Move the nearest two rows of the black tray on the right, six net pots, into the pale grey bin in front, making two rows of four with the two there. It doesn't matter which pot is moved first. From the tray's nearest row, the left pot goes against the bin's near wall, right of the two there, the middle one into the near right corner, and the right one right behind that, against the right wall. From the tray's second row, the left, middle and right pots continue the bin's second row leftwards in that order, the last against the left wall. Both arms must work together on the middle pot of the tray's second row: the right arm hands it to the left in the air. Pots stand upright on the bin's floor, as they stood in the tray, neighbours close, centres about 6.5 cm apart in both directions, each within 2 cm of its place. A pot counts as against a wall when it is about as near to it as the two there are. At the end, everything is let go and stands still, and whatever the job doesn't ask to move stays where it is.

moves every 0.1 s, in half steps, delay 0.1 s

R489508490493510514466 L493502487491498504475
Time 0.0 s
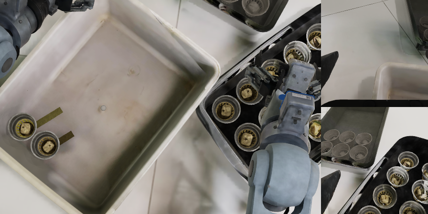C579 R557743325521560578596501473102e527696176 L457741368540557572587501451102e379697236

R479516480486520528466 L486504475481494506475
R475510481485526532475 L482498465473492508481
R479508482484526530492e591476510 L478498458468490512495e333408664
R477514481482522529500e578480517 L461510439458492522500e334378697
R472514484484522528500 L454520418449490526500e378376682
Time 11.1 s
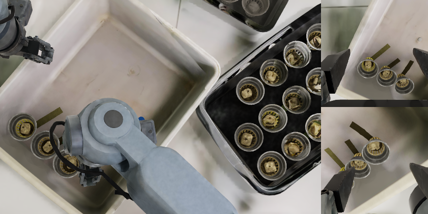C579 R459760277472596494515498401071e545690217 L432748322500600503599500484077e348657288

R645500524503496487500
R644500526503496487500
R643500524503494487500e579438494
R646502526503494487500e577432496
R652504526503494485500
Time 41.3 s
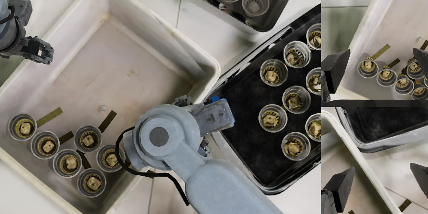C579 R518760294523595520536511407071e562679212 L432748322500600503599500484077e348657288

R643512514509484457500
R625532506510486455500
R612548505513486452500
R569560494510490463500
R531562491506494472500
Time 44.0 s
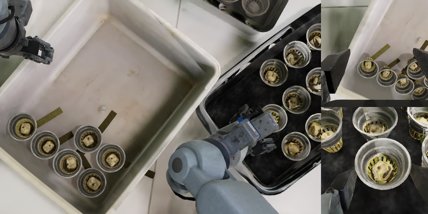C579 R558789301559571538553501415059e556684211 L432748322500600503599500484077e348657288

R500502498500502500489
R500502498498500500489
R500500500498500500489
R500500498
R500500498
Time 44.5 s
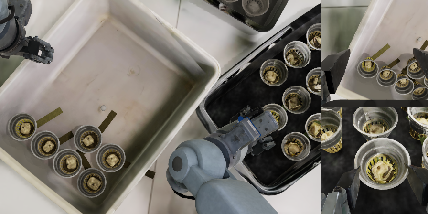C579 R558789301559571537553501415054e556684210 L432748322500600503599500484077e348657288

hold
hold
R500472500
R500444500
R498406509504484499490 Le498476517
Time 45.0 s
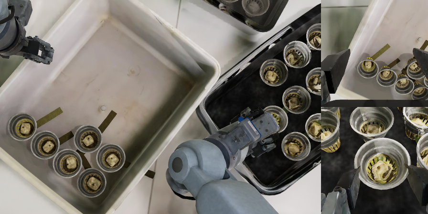C579 R558786299559572536552499415054e558682209 L432748322500600503599500484077e348657288

R495384513504470499490 Le497468521
R481380508502456501490 L497498505
R460380515503444503490e571420432
R427408511502440501490e549438444
R399434509502440501490 Le499470521
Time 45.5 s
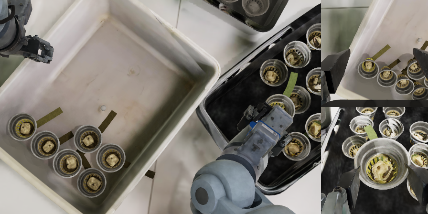C579 R554760301543572555579499439054e574667198 L431748322500600503599500484077e348654290

R380470505500440502490 Le499466523
R385486508502440501490 L495498503
R382496505500440502490
R386496504500442500490
R385494508502442500490e501498512
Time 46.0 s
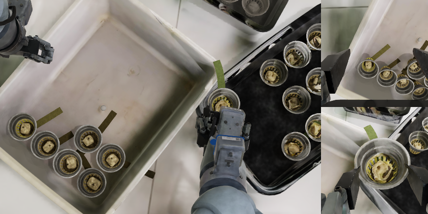C579 R521755302503572570600501495054e579660196 L431748322500600503599500484077e348650293

R385496508502440500490e498504519 Le500474516
R387498508500442500490 Le500474518
R389498509500442500490
R388496512502442500490 L516504488493478496500
R392498513502442500490 L530506477486456493500
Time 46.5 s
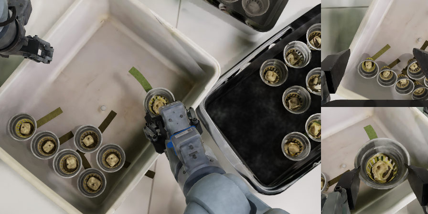C579 R492755302469572562590501543054e578660203 L432748321501600502599499487077e348648294

R390502511502442500490 L537506475484448493500
R392506513503442497490e472516582 L538506477484448493500
R398520511501452498490e461526579 L538506477486448493500
R405530514500462500490 L536506477486448493500
R439542510500480500490 L537506475486448493500
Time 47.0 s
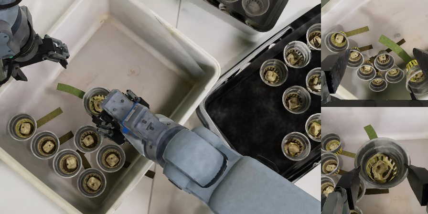C579 R463757303443571541559501581054e573664221 L441749314510599490594494534077e351654294

R472548511 L536506477486448493500
R494534501 L537506475484448493500
R498512500 L536508477484448493500e505544468
R501498506 L536508477487450495500e505552458
R501498504 L535508475487452495500
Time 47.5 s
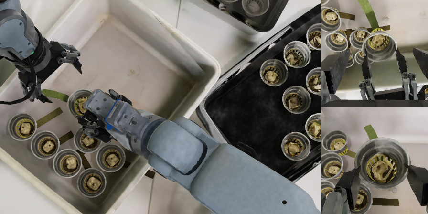C579 R457764303441572537555501584054e567668228 L452750306523596483563498577077e352661288

R499498504 L524502486493474496500
R499496504 L507500496e502510491
L503500503e503506497
L504500501
hold
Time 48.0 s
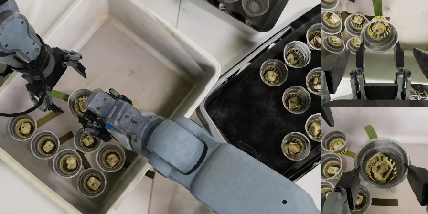C579 R457764304441571538555501584054e567668228 L455750304528595483554500584077e352666283

hold
hold
hold
hold
hold
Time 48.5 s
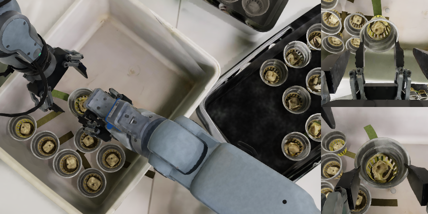C579 R457764304441571538555501584054e567668228 L455750304527595483554499584077e352666283

hold
L494514501
L489528505
L493548497e511538467
L504556491e523554458
L514546482
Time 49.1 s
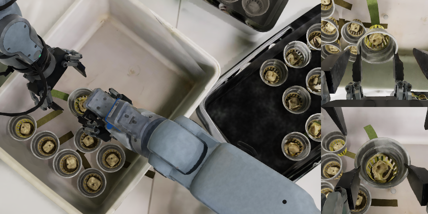C579 R457764304441571538555501584054e567668228 L454756305527595484555498584077e353669281

L508534490
L503518497e513526476
L501510496e512526473
L503504497
hold
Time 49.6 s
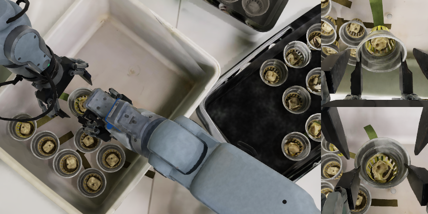C579 R457764304441571538555501584054e567668228 L456762304527595483554499584077e357677275

L500502498500500500470
L500502498500500500470
L501500498500500500478
L502500500500500500492
L502500500500500500492
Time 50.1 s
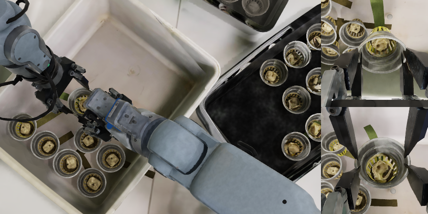C579 R457764304441571538555501584054e567668228 L456763304527595483554499584055e357677274

L502500500500500500492
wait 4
R500500500500500500514
R500500500500500500513
R500500500500500500510
hold
hold
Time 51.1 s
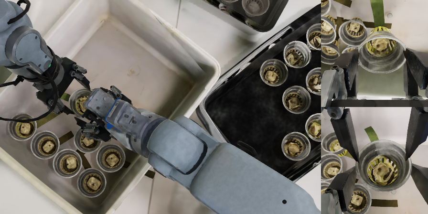C579 R457764304441571538555501584065e567668227 L456763303527595483554499584055e357677274

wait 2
R520480489500500498507
R538460477500500498507
R557448472499520504505
R567448470498540509500
R574472466494552510500 Le505512487
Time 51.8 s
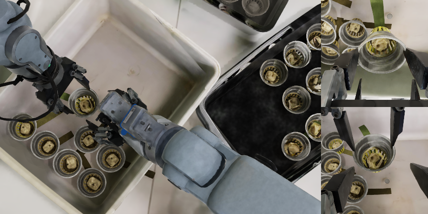C579 R467756301445571544563502577071e573664219 L456763304527595483554499584055e357677275

R574486475493556512500 Le505512485
R577498478493558512500 L494506491500520498490
R582502481493560512500e498506412 L479510490500542500490
R581502479493560512500e494508419 L470514495500548502490
R584502481493560512500 L470514497502548501490
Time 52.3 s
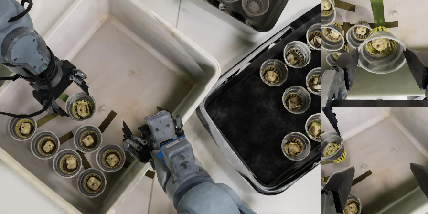C579 R488754297467570564593512534071e577663197 L454763302524594478570499572055e358677276

R584502481493560512500 L470516495502548501490
R584504483493558512500 L470516495500548502490
R584504483492558510500 L470514497500548502490
R586502482492560510500 L470514497502548501490
R582500483494560512500 L472514496502546501490e507482531
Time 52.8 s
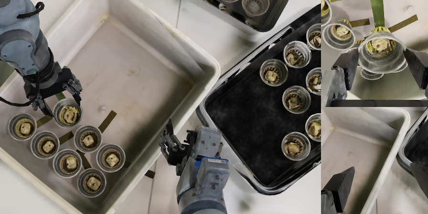C579 R513754293501573569594523474071e575665185 L446767299512594470595498531055e360674282

R583502485494560512500e479520472 L472514494503546503490e508478535
R581502485494558510500e476524477 L482508502503528503490
R583502487494560510500 L493504504500508502490
R583502487494560512500 L497502505
R588502488494560512500 L497502505e498484517
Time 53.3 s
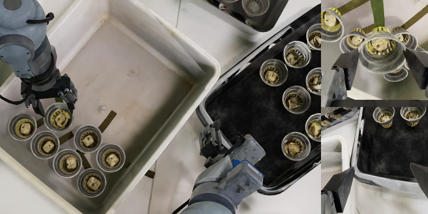C579 R533755289526577558567528432071e570669181 L443769298505595468599498511055e361671287

R589506487494560510500 L499502504e499480521
R588510490494560510500 L496502507
R586520488494560510500
R588524492494562510500e460544513
R578544490494562510500e445556519
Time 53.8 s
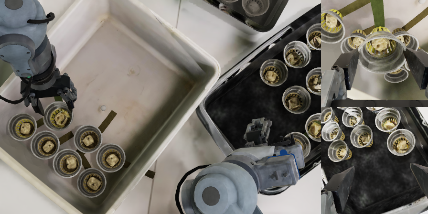C579 R555758285543584533519527406071e565675184 L443769299504595468599499511055e360669289

R569560488494562510500 Le498482517
R544566486492554508500 Le498480517
R525560494493546506500e431554539 L495500503
R510536498497524505500e447538518
R504518493499508502500
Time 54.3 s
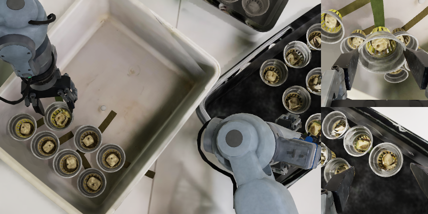C579 R566771284546588508473523406071e552687191 L443769299505595468599499511055e361667291

R505504495
hold
hold
hold
hold
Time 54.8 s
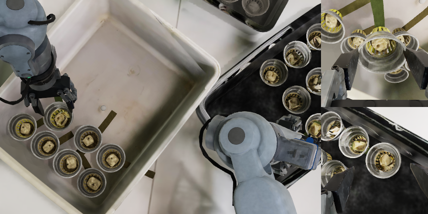C579 R566772284546588507471522407071e550689192 L443769299505595468599499511055e361667291

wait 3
R504514501 L500514500
R509526502 L500530502
R513542501 L500548498
R515550503e453526503 L499560496
R515548501e448528504 L497560495
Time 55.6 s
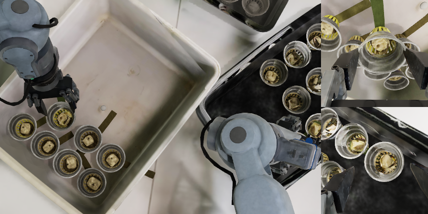C579 R568778285547588508472523407071e548690192 L443775299505595469599498511055e362669291

R512546497 L497554497
R514534499 L497540497
R508524500 L499530496
R505512503e476510503 L500518498
R504504501e474512502 L501510496
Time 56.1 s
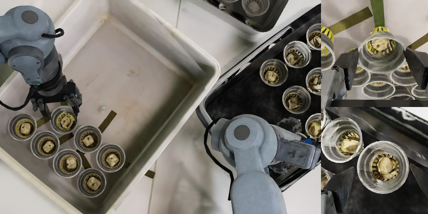C579 R570787285547588507472522407071e540694193 L443786299505595468599499511055e366672290

R500504498 L499506496
R504502499 L501504496
R502500501500500500475 L501502496500502500514
R502498501500500500475 L501502498500502500513
R500498502500500500481 L501502496500502500510
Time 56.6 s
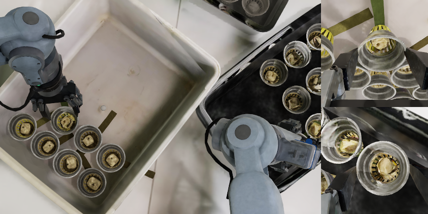C579 R570788285546588507471522407056e537695193 L443786299505595469599499511064e366673290

R500498502500500500491
R500498502500500500491
R500500502500500500491
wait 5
R500472500 L500470500
R500444500 L500440500
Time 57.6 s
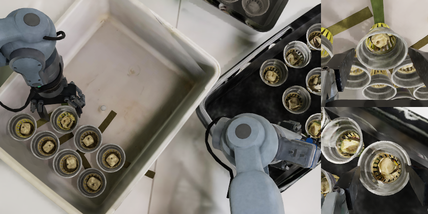C579 R570786285546589506471521407056e539694192 L442785298504595468599499510066e365671290

R501402506502488500490 L501400514508508498500
R499380504502476500490e535478455 L503376522514516497500
R476372510502460500490e539472446 L505380556516522496536
R450376514502448501490 L502396588518526496536
R408416519502444501490 L494428625520526497526
